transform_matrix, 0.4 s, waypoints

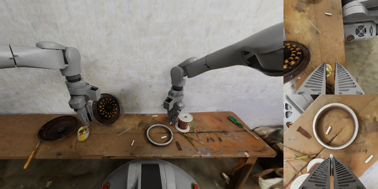R 433 -152 64, 0 0 -100, 69 72 0, 6. L 322 323 169, 0 0 -100, -99 10 0, 27. Base. Camera -126 27 595, 86 2 -51, 1 -100 -2
right matrix: -0.719 0.694 0.003 0.433 0.694 0.719 0.000 -0.152 -0.002 0.002 -1.000 0.064; gripper: 0.006
left matrix: -0.103 -0.995 0.002 0.322 -0.995 0.103 0.004 0.323 -0.004 -0.002 -1.000 0.169; gripper: 0.027
base: 0.000 0.000 0.000

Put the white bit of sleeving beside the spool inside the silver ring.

right matrix: -0.653 0.758 -0.002 0.416 0.758 0.653 0.013 -0.110 0.011 0.006 -1.000 0.058; gripper: 0.004
left matrix: -0.103 -0.995 0.000 0.322 -0.995 0.103 0.003 0.323 -0.003 0.000 -1.000 0.169; gripper: 0.028
base: 0.000 0.000 0.001
